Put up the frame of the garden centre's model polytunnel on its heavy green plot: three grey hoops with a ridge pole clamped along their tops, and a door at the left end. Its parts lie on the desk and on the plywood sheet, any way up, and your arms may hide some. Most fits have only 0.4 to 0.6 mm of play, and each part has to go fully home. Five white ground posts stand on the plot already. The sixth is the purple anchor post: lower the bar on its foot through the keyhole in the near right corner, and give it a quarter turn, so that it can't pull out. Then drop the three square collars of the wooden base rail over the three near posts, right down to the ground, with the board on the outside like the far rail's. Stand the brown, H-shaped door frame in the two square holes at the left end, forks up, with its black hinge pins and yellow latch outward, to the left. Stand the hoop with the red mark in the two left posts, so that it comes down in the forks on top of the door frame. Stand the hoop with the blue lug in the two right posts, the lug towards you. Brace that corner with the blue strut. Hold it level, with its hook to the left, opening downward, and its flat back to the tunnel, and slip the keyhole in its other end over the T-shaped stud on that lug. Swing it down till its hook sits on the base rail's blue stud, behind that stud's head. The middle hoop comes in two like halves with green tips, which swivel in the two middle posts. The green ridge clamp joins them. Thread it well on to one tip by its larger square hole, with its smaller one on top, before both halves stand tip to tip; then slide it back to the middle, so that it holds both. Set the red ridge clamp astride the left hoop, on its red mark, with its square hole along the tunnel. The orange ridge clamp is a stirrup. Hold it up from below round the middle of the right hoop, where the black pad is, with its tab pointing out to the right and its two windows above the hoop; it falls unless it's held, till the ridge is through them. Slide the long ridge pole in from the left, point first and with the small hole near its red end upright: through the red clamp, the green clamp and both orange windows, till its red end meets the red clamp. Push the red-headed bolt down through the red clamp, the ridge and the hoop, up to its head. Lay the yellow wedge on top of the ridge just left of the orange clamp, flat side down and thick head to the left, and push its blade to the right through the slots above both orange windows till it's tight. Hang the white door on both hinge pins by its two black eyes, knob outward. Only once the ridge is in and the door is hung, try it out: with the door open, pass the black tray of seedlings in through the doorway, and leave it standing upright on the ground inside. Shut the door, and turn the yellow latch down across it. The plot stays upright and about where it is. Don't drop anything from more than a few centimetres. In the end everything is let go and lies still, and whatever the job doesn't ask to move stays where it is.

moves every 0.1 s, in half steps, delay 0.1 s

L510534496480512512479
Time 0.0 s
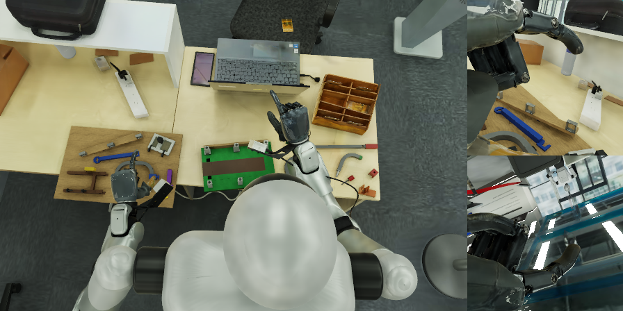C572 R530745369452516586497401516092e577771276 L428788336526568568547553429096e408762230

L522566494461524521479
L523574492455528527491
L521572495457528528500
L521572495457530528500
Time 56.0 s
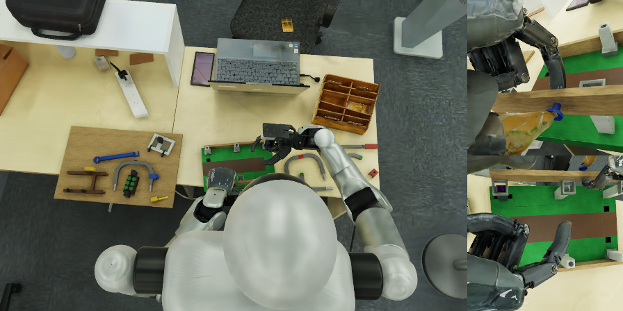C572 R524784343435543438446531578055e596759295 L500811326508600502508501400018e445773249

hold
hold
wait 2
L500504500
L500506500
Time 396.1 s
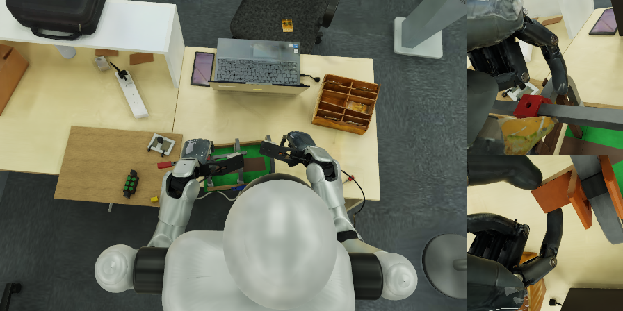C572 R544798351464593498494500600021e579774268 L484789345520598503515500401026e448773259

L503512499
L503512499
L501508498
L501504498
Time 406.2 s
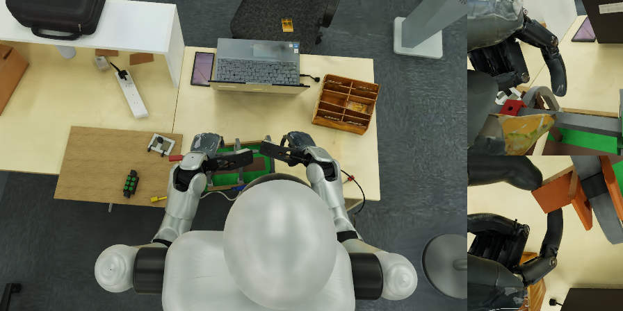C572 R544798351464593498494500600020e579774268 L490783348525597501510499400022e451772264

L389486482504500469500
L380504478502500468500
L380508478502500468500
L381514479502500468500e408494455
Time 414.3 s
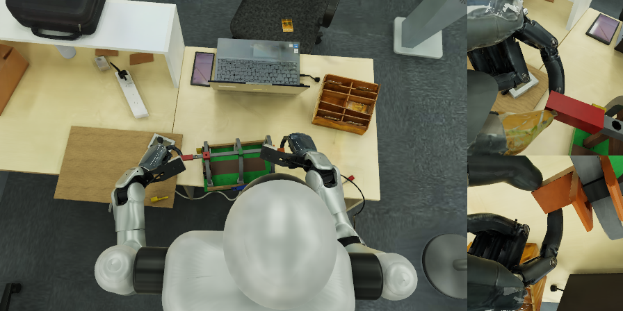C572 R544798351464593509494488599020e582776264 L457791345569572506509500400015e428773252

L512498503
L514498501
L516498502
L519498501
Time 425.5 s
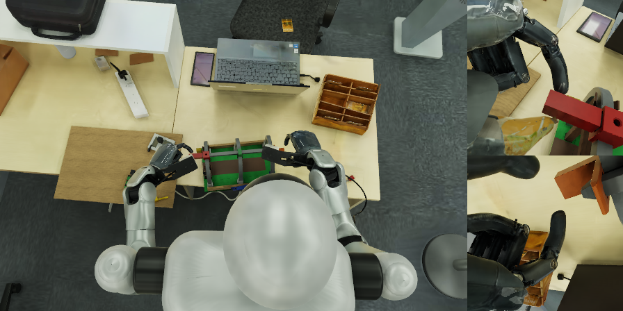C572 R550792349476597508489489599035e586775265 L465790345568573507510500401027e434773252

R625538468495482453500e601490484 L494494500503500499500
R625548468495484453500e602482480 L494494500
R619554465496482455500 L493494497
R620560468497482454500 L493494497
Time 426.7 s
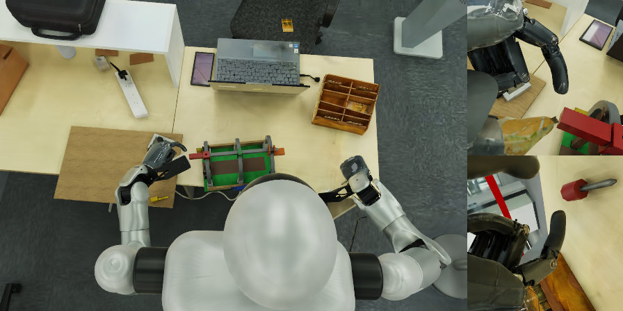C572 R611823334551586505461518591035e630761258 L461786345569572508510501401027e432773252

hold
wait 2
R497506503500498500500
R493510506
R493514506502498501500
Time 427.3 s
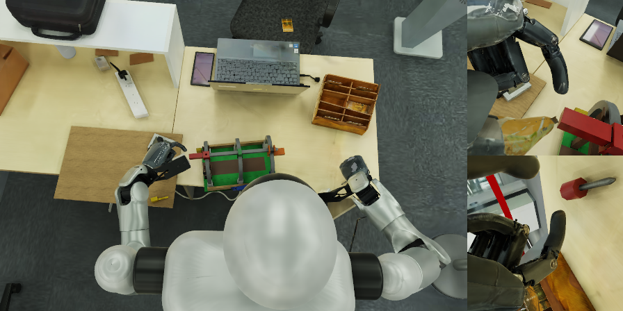C572 R610823334552586506461518590035e630761259 L461786345569572508510501401027e431773252

R493514506e504492517
R494514504e507490520
R499510508501498498500
R500506504
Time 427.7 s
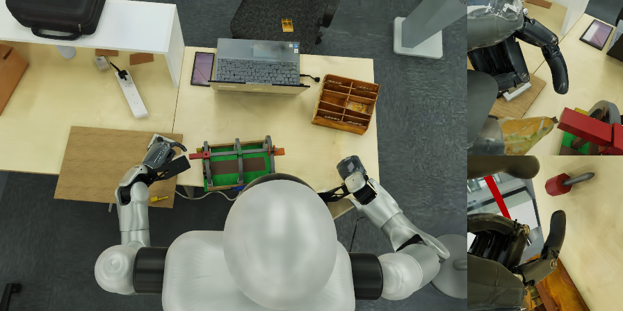C572 R609826335551586507460517590035e630760261 L461786345569572508510501401027e431773252

hold
hold
hold
R504504500
R506508500
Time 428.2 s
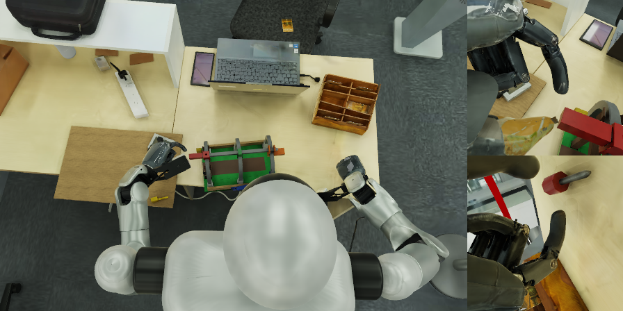C572 R609826336551586507460516590035e629760262 L461786345569572508510501401027e431773252

R508512501
R506512500
R503508499499498502495e507492509
R500504500499498502495e508490512
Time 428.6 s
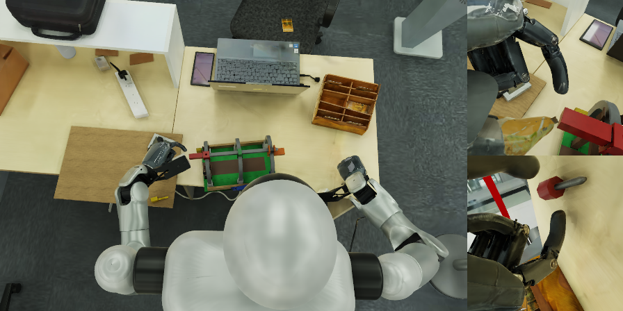C572 R610828336551586507459516590033e629760262 L461786345569572508510501401027e431773252

R506502502
R504504501
R503506499
R501504498
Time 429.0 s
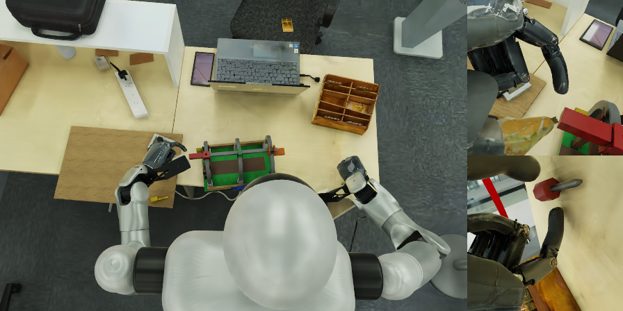C572 R610829336551586508459516590030e630759263 L461786345569572508510501401027e431773252

R500504500
R500506500
R500500500
R500500500
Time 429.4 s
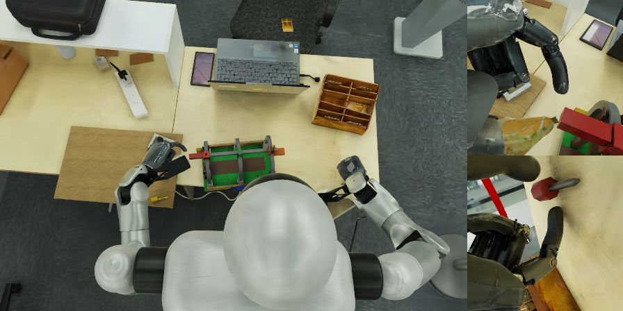C572 R610829336550586508459516590029e630760263 L461786345569572508510501401027e431773252

hold
hold
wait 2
R499502497500500500491
R500502496498502499491
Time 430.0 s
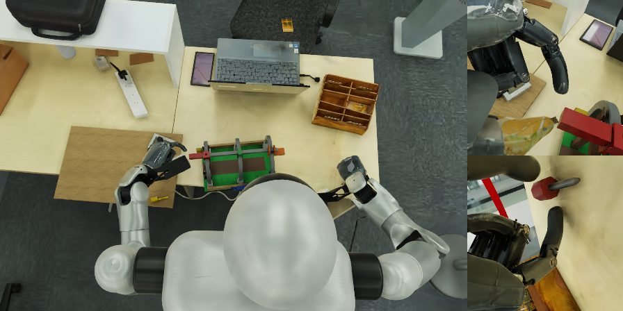C572 R610829336551586508459516590027e630760263 L461786345569572508510501401027e431773252

R500502496498502499478
R499502497500500500483
R498500499502500501489
R498500499500500500489
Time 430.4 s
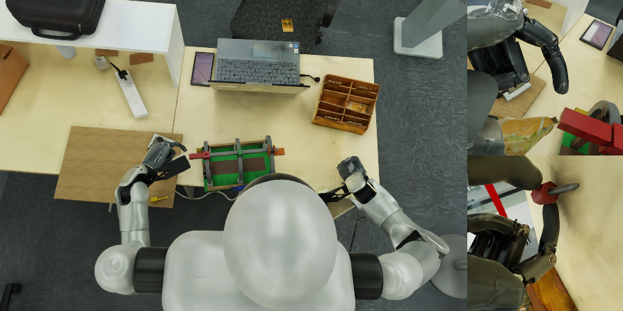C572 R610830336551586507459517590015e630760263 L461786345569572508510501401027e431773252

R500500500500500500489
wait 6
L500466500
L500430500
L503444503
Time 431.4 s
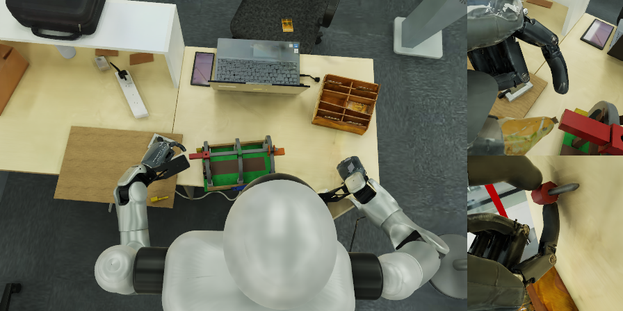C572 R610830336551586507459517590015e630760263 L460782344568573507510500401027e432773252

L505480504
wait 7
L501498503e502500501
L510498506504498501500e502500501
L523496511511498504500e503500499
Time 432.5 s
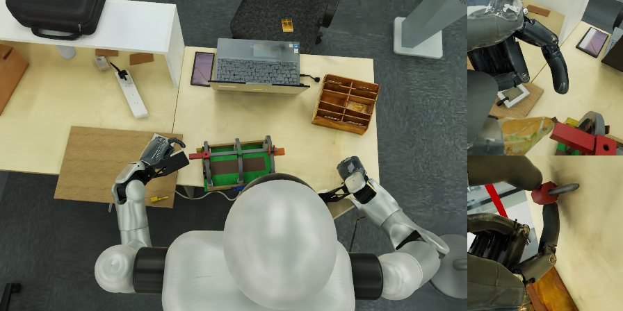C572 R610830336551586507459517590015e630760263 L461777345568572508510502401027e433773254

L535492514515500506500e501500498
L546488514519500506500e500500500
L555484513526500506500e501500498
L565480509531502508500e501500498
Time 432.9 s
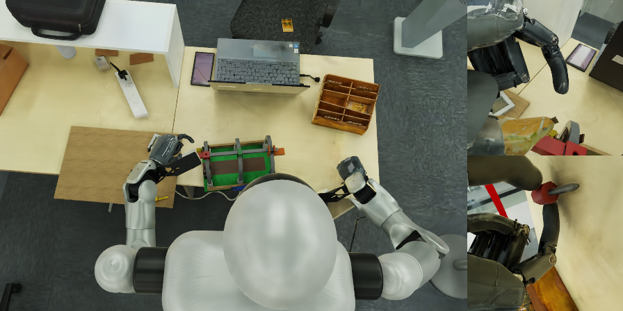C572 R610830336551586507459517590015e630760263 L470775348566573519511515402027e434773254

L575474500534504507500e501500498
L582466489537506504500e499500497
L584460477540510503500e499500497
L587456466540512501500e500500496
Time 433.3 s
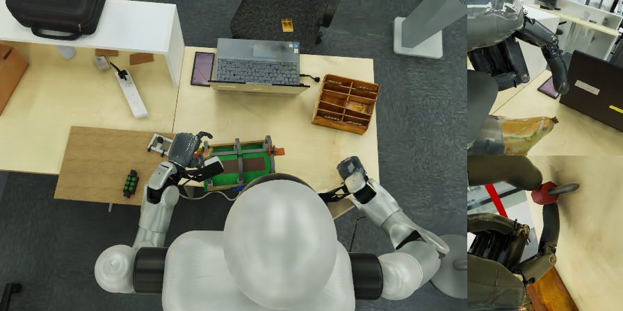C572 R610830336551586507459517590015e630760263 L486768348564568536508541409027e434773253

L588452453542512497500e500500496
L583450443541512495500e498500495
L573452434538514491500e498500495
L564454431536514491500e498500495
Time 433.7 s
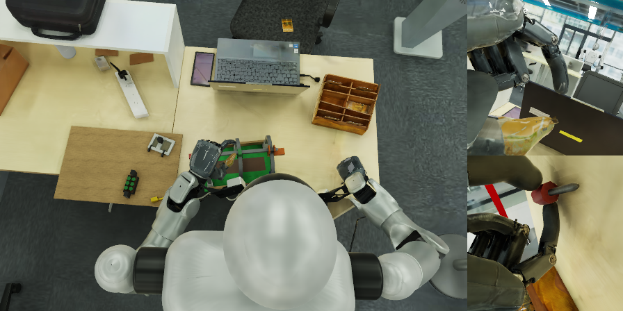C572 R610830336551586507459517590015e630760263 L503757338569553549503567425027e434773253

L554462433531512493500e500500496
L543468442524512492500e500500496
L528478455517510494500e499500497
L516488472510506497500e498500499
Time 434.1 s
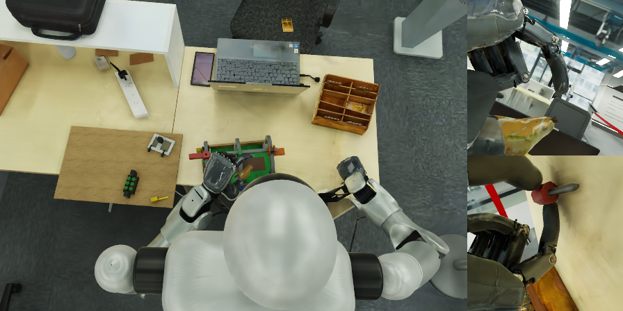C572 R610830336551586507459517590015e630760263 L514748326576537553502581441027e434773252

L504498489e498500499
hold
hold
hold
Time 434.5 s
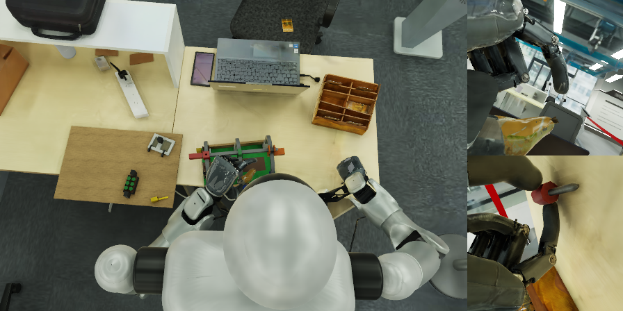C572 R610830336551586507459517590015e630759263 L515748323578535552501582443027e434773252

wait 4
R496476499499500504490
R492450499496500509490
R474442500488502530490
R460448499481504548490
R454448503479504554490
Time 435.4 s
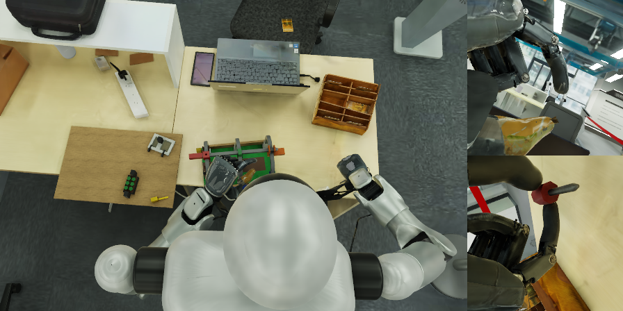C572 R605822335536593500457517589015e633757263 L515748323577535552501582443027e434773252

R456448502479504554490
R454448503480504555490
R456452502479506552490
R456454502477506553490
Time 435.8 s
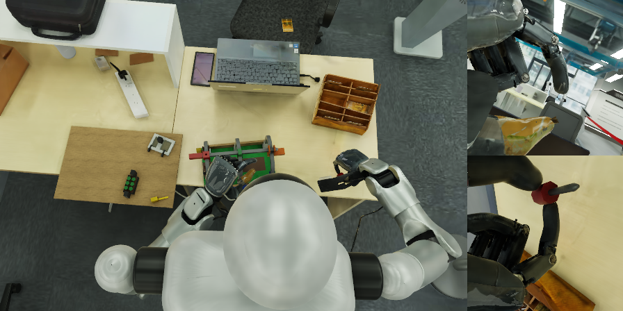C572 R595812334497599483454513588014e634755264 L515748323577535552501582443027e434773252

R452454501479506554490
R452454501479508554490
R451454500478508556490
R451456500478508556490
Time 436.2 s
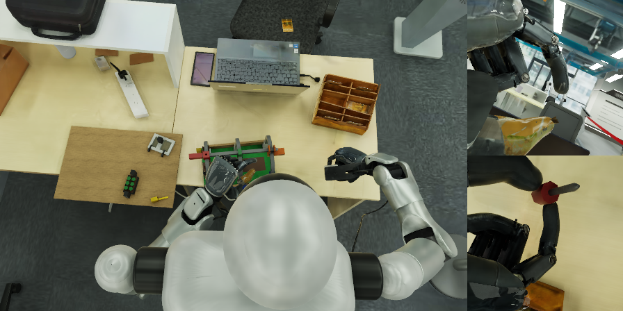C572 R585802333458585469453509588014e632757266 L515748323577535552501582443027e434773252

R451456500476508555490
R451456500476508555490
R449456499476510555490
R449456497477510553490
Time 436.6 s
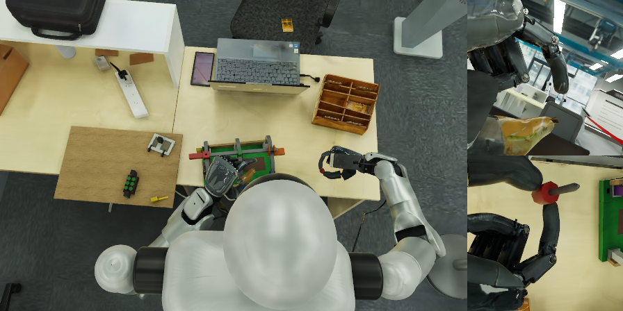C572 R574793333427555460455506589014e627761267 L515748323577535552501582443027e434773252

R448458495477510553490
R448458495474512554490
R448460495472512554490
R448460495472512554490
